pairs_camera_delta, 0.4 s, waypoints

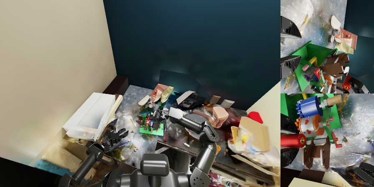R 83 238 1090, -45 31 84, -81 -54 -23, 30. L -142 374 1104, 64 -27 72, 77 27 -58, 37. Camera 1192, 0 -70 -71

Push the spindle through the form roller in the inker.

R: position x=-12 y=+7 z=+3 rotation rx=+0.0 ry=+0.0 rz=-4.1 grip=-30 | L: position x=+0 y=+0 z=+0 rotation rx=-0.1 ry=+0.0 rz=+0.0 grip=+1
